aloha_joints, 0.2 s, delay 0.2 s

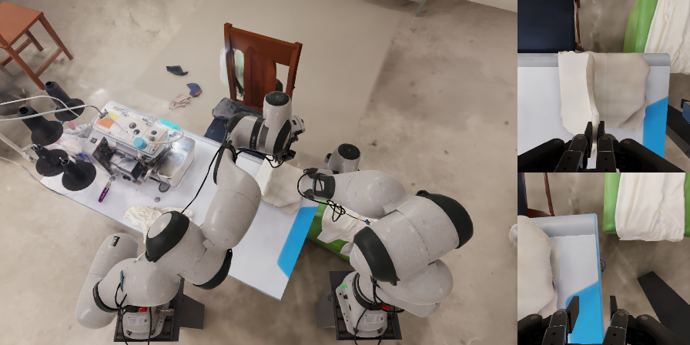R joints -40 -13 63 -160 32 151 21, 353 -283 104, 0 6 -100, -48 -88 -5, 39. L joints 79 -50 -106 -92 -52 104 6, 450 -98 238, -1 -5 -100, -43 -90 5, 9. Camera -145 -40 1288, 46 1 -89, -1 -100 -2
[1.382, -0.868, -1.858, -1.608, -0.903, 1.816, 0.100, 0.11, -0.705, -0.223, 1.092, -2.799, 0.563, 2.642, 0.369, 0.44]

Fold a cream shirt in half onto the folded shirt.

[1.393, -0.986, -1.936, -1.527, -0.959, 1.839, -0.036, 0.00, -0.599, -0.398, 0.883, -2.934, 0.681, 2.588, 0.101, 0.43]
